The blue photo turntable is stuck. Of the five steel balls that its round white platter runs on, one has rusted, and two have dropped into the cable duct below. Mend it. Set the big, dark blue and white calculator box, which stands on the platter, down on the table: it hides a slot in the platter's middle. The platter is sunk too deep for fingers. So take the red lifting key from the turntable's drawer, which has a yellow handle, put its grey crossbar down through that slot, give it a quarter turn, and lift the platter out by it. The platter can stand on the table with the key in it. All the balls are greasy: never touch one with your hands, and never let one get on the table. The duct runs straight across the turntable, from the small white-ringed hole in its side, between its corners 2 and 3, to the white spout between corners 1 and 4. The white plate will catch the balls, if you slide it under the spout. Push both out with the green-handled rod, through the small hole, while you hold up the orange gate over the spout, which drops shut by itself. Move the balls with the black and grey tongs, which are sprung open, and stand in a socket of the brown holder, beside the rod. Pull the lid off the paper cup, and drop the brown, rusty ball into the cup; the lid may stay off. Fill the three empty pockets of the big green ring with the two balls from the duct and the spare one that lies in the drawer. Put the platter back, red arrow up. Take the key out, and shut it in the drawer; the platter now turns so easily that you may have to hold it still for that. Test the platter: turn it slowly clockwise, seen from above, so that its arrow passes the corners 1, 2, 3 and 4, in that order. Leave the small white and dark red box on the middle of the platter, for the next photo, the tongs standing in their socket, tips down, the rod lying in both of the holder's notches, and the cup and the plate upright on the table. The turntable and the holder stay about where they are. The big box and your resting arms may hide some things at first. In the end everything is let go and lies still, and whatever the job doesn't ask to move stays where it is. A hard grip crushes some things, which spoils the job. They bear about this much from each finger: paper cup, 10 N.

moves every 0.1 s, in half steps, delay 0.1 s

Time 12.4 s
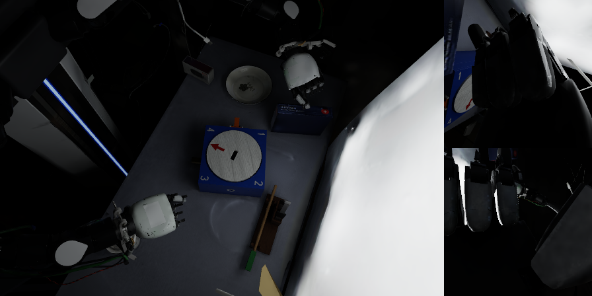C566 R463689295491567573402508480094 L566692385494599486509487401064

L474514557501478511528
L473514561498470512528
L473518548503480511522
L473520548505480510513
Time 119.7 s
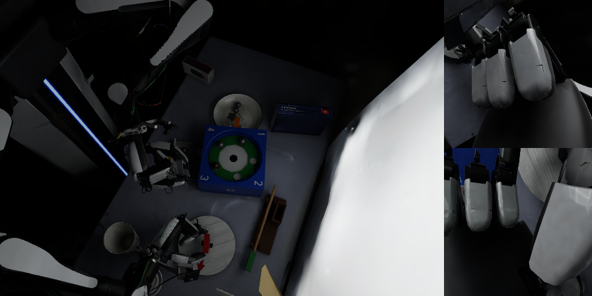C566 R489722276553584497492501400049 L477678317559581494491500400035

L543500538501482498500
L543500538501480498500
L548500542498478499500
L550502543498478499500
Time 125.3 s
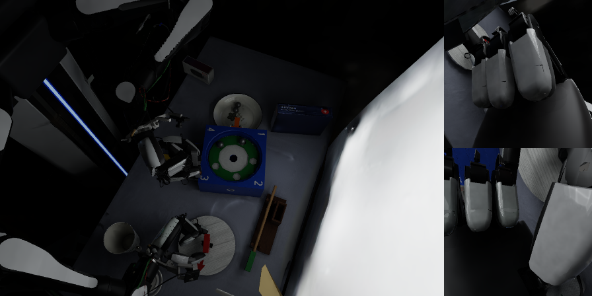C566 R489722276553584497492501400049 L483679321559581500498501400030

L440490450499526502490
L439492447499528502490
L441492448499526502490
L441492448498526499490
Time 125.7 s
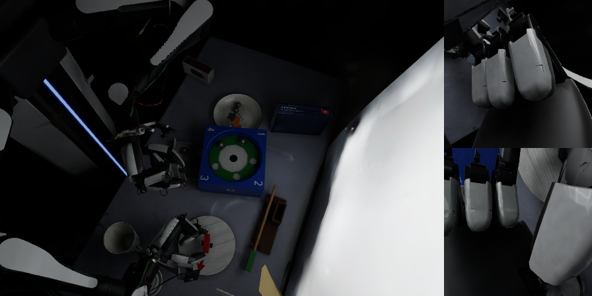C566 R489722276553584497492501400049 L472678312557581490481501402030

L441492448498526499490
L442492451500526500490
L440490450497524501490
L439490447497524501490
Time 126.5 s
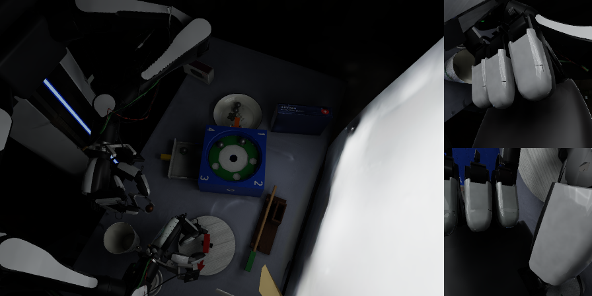C566 R489722276553584497492501400049 L450676294552581471451501413030

L440492450498524499490
L443492453498522499490
L450490457496518501490
L458494466497514501490
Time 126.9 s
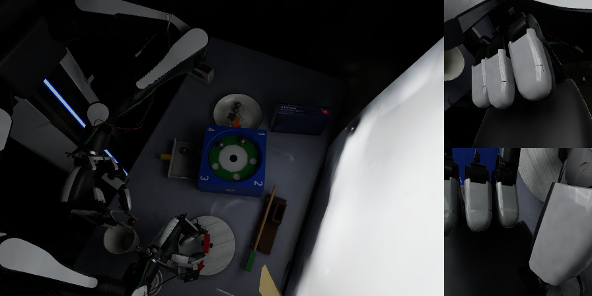C566 R489722276553584497492501400049 L440675286548580463438500421030

L477496480498508499490
L482500484498506499490
L482504484
L482508484500504500490
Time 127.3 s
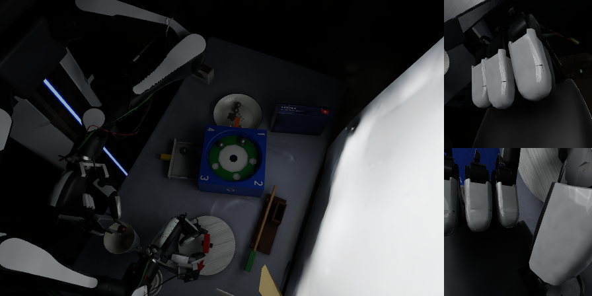C566 R489722276553584497492501400049 L435674282545579459434499425030

L481508488500506500490
L485506489
L488506490498504499490
L487504490
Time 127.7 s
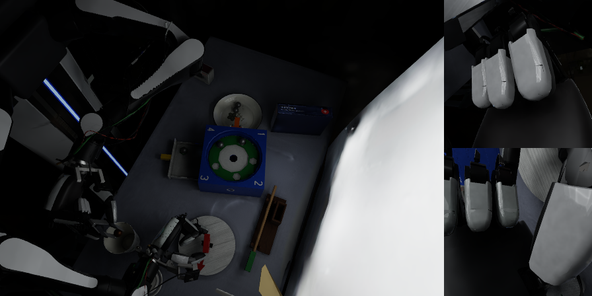C566 R489722276553584497492501400049 L432676280544579458432499427030

L486506491500504500490
L489504495
L495500496
hold
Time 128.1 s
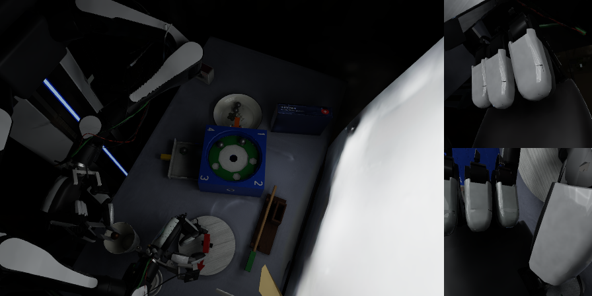C566 R489722276553584497492501400049 L430677279544579457431499428030

hold
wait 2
L499518497
L501538498
L500556500
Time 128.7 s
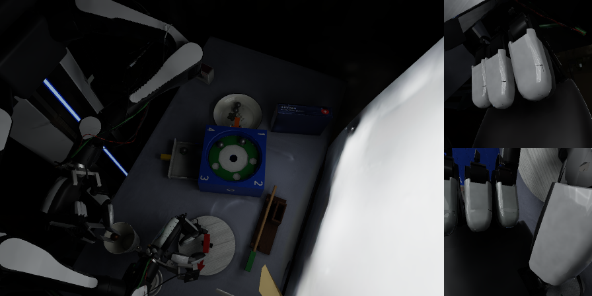C566 R489722276553584497492501400049 L430678278544578456430499428030

L501566503
L499558502
L500550500
L500538500
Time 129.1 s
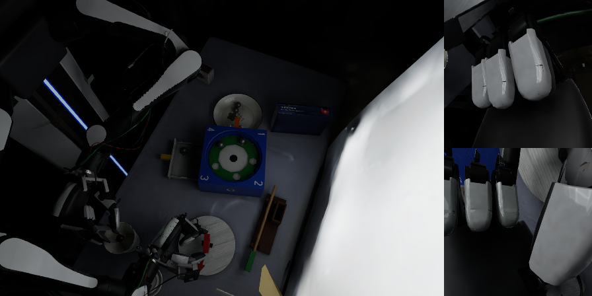C566 R489722276553584497492501400049 L430689278543579457431499428030

L500522500
L500518500
L500518500
L498520499
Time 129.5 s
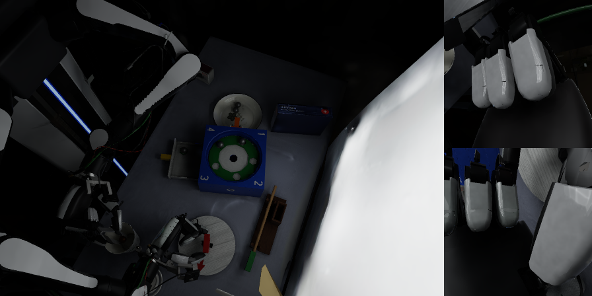C566 R489722276553584497492501400049 L430693278544579457431499428030

L500520500
L500518500
L500516500
L500516500
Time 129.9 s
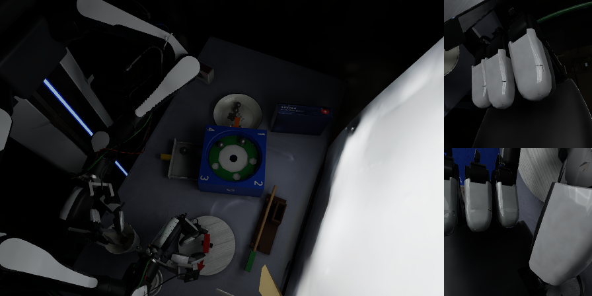C566 R489722276553584497492501400049 L430697278544579457431499428030

L499510502500500500514
L500504500500500500513
L498500499500500500510
L498500499500498500505
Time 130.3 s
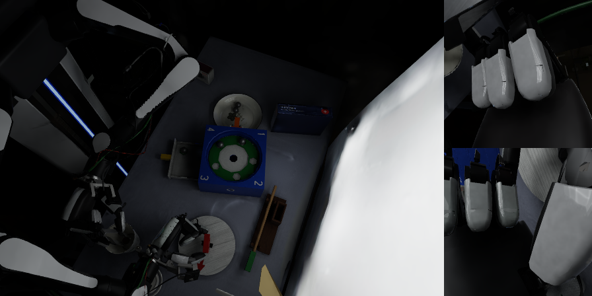C566 R489722276553584497492501400049 L430699278544579457430499428032

hold
hold
hold
hold
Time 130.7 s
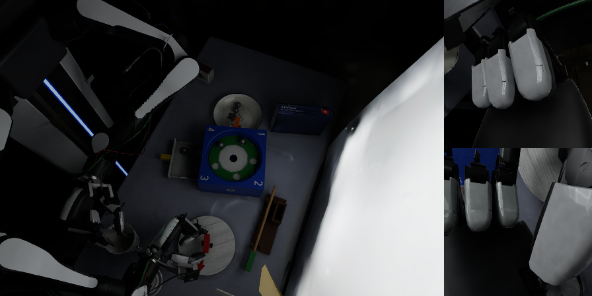C566 R489722276553584497492501400049 L429698278544579456430499428034

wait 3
L499458502
L499416502
L501378503496504501500
L504374508494506500500
L518424535498512499500
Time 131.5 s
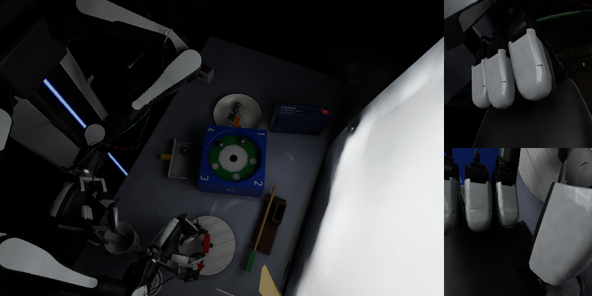C566 R489722276553584497492501400049 L430683279543579457430499429034

L533468556499518497500
L543500570504518501500
L547510571503516499500
L545514571501516498500
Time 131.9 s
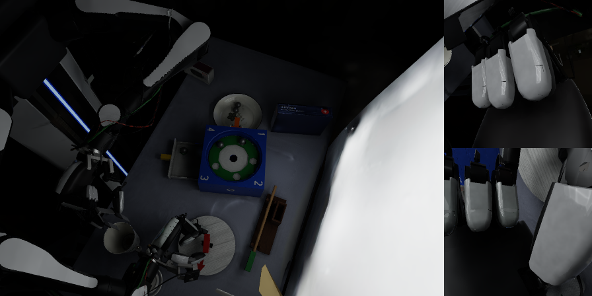C566 R489722276553584497492501400049 L435676288539579452422500437034

L543518572501516498500
L531514549501510498500
L531512549501510498500
L530516558500512500500
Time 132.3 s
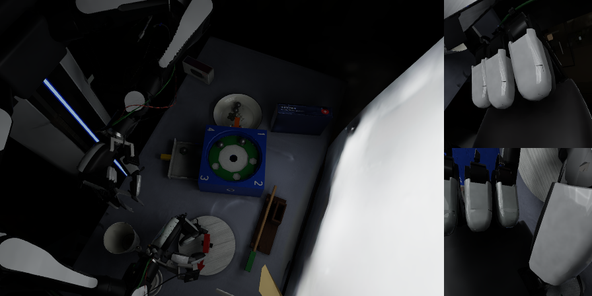C566 R489722276553584497492501400049 L442679299535578449417501445034

L535520570500514500500
L530518551502508501500
L531514549502508501500
L530514558500512500500
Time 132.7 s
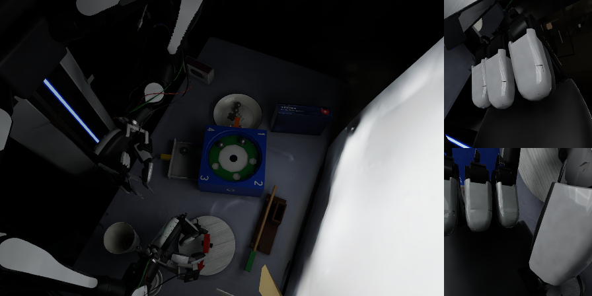C566 R489722276553584497492501400049 L446683309531578446412501452034

L537520570501514498500
L535516551501506498500
L533514550500506500500
L530516558500510500500
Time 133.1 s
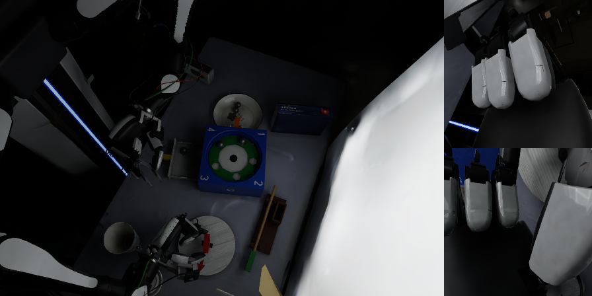C566 R489722276553584497492501400049 L451685320527578443409502459034

L535520570502512501500
L533514550502506501500
L533514550502508501500
L532514558500512500500
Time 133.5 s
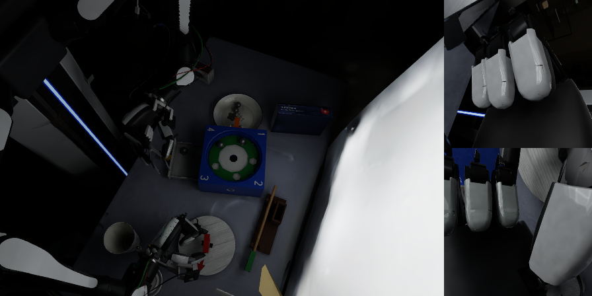C566 R489722276553584497492501400049 L456688330522578441406501465034

L534516571502514501500
L533514550502506501500
L531512549502508501500
L529512555501510503500
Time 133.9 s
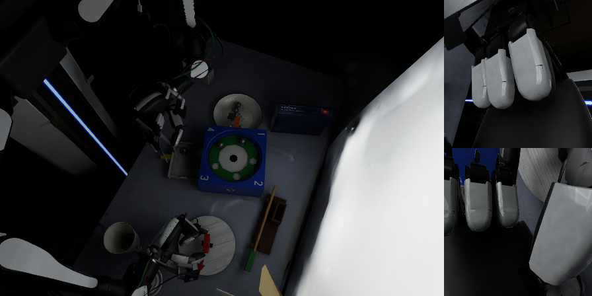C566 R489722276553584497492501400049 L461690340518578440404501473034

L530512559501510503500
L530514551502508501500
L520518536500506500500
L515522526
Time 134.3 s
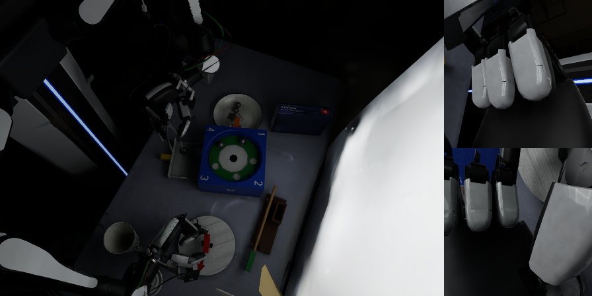C566 R489722276553584497492501400049 L465693350513578439402500479034

L511524520502502501500
L507520513
L505514510502502501500
L503512509
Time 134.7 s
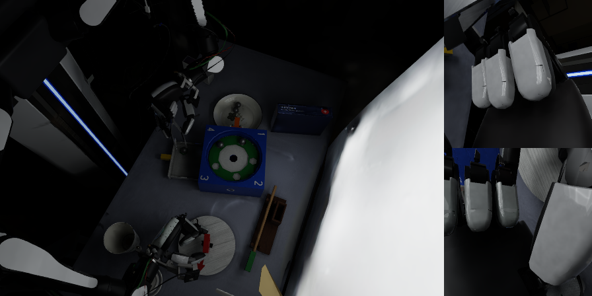C566 R489722276553584497492501400049 L467697353512578439402501481034

L503508505
L501510503
L499512502
L499512502
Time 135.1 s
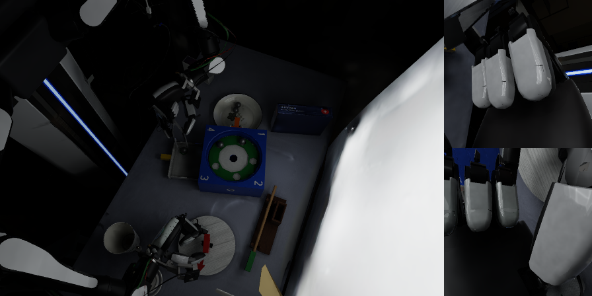C566 R489722276553584497492501400049 L468699354512579439402501481034

L500508500
hold
hold
hold
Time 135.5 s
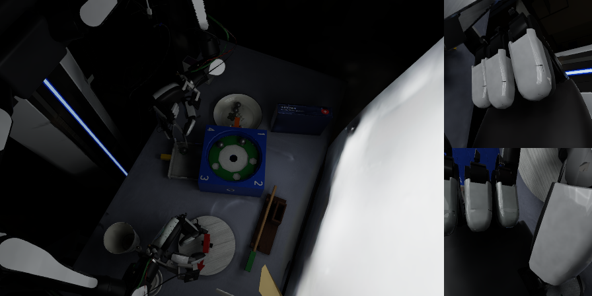C566 R489722276553584497492501400049 L468700354512579440402501481034

hold
L501512503
L501522503
L499524502
L500518500
L501516498
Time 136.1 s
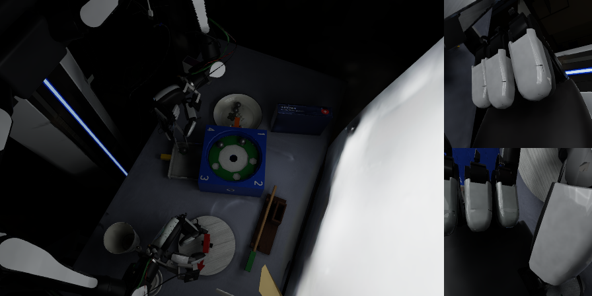C566 R489722276553584497492501400049 L468703354512579439402500481034

L500516500
L500516500
L500516500
L500514500
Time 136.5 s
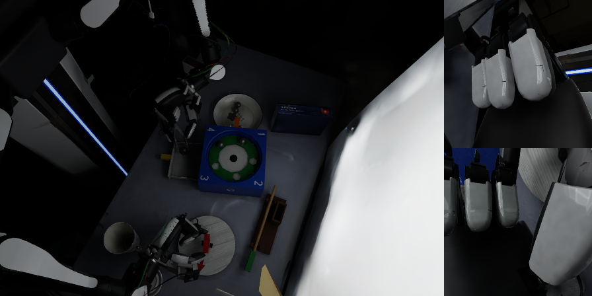C566 R489722276553584497492501400049 L468706354512579439402500481034

L500510500500500500464
L500504500500500500464
L500500500500500500474
L500500500500500500474
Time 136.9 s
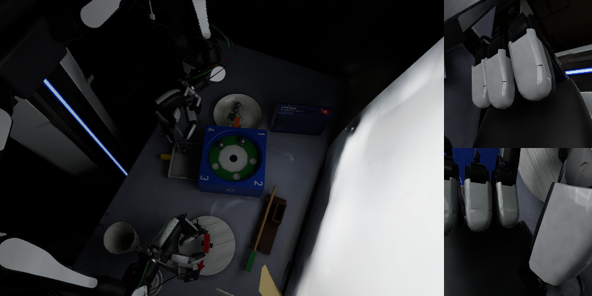C566 R489722276553584497492501400049 L468708354512579439402500481030

L500500500500500500475
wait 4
L500490500
L500480500
L500452500
L500426500
L506410495494500498490
